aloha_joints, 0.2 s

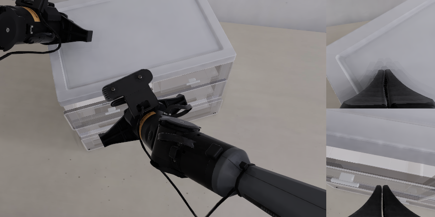R joints 66 101 -67 -40 23 53, 296 69 175, 56 42 -72, 61 -79 1, 0. L joints -13 89 -68 -2 28 1, 434 224 243, 69 -11 -72, -16 -99 0, 0. Camera 17 -29 717, 47 7 -88, 14 -99 0
[-0.219, 1.562, -1.183, -0.030, 0.494, 0.022, 0.00, 1.147, 1.760, -1.166, -0.706, 0.397, 0.917, 0.00]

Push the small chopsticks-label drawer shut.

[-0.217, 1.570, -1.180, -0.035, 0.517, 0.026, 0.00, 1.119, 1.794, -1.236, -0.655, 0.381, 0.844, 0.00]
